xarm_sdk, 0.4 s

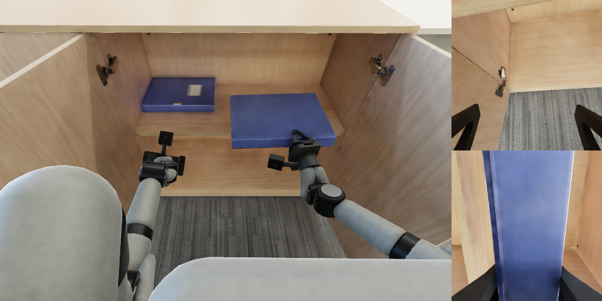R 572 -152 -281, 99 14 -1, 1 2 100, 37. L 584 279 -420, 73 11 -67, -1 -98 -18, 89. Base. Camera 67 61 208, 67 0 -74, 1 -100 0
right.set_servo_cartesian([571.9, -152.4, -281.4, 90.5, 1.2, 98.3])
right.set_gripper_position(353)
left.set_servo_cartesian([584.0, 279.0, -419.5, -165.0, -46.1, -11.6])
left.set_gripper_position(842)
base.move(0.0, 0.0, 0.0)

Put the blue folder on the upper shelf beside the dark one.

right.set_servo_cartesian([632.1, -177.3, -328.2, 90.6, 2.0, 98.0])
right.set_gripper_position(222)
left.set_servo_cartesian([584.1, 278.9, -419.4, -165.0, -46.2, -11.7])
base.move(0.0, 0.0, -0.1)
